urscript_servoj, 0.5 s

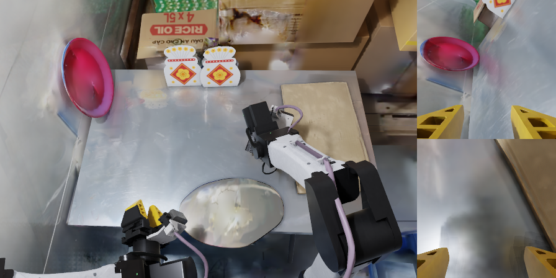R joints 18 101 56 -24 20 38, 371 -165 29, 43 -21 -88, -40 -92 2, 61. L joints -78 59 10 -27 -79 -19, 185 150 95, 97 16 -18, -7 -56 -82, 38. Camera -12 -27 825, 46 4 -89, 1 -100 -4
servoj([0.3137, 1.7689, 0.9827, -0.4140, 0.3442, 0.6617]) # right
rq_move(88) # right
servoj([-1.3673, 1.0335, 0.1777, -0.4775, -1.3741, -0.3336]) # left
rq_move(152) # left

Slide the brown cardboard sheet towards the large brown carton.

servoj([0.1465, 1.8872, 1.2258, -0.5471, 0.4347, 0.8285]) # right
rq_move(89) # right
servoj([-1.5856, 1.0681, 0.1351, -0.4611, -1.4275, -0.2052]) # left
rq_move(150) # left
